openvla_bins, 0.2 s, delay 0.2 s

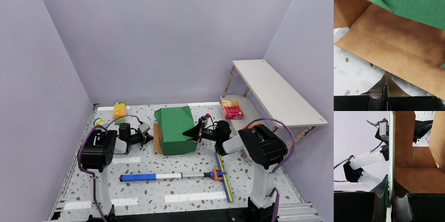R 96 121 804, -95 -22 22, 1 69 72, 3. L -90 166 935, 82 -16 55, 52 61 -60, 0. Camera 812, 0 -69 -73

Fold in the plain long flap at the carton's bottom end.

128 128 128 128 128 128 0 148 122 124 128 128 128 0
